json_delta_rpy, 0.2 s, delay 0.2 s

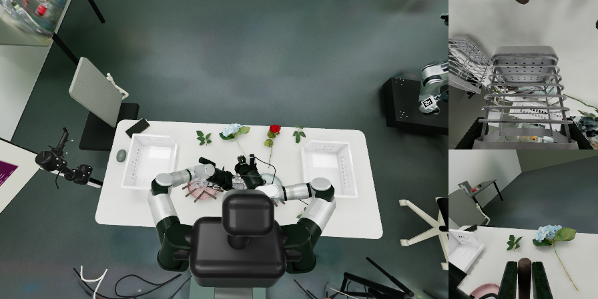R 405 -43 327, 88 36 -31, 28 -92 -26, 14. L 312 -12 138, -14 -72 -68, 96 6 -26, 78. Camera 49 44 1434, 35 0 -94, 1 -100 0

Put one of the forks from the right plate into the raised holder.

{"right": {"position": {"x": -4.0, "y": 2.1, "z": -11.5}, "grip": 0.00}, "left": {"grip": 0.42}}
